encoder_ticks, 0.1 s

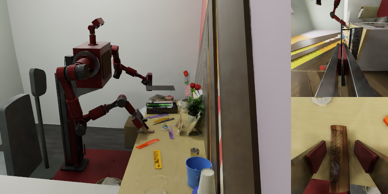R joints 97 -103 -103 -107 -14 82 3, 395 -156 18, 58 6 -82, 10 -100 0, 52. L joints -82 -43 97 -67 41 -95 28, 362 502 138, 14 -99 -1, -1 1 -100, 2. Camera 564 -1837 882, -10 93 -34, 99 10 0
3156,881,881,825,1893,2978,2081,52,1118,1559,3148,1290,2511,962,2370,2

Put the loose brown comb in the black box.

3156,881,881,825,1893,2978,2081,47,1118,1559,3148,1290,2511,962,2370,0
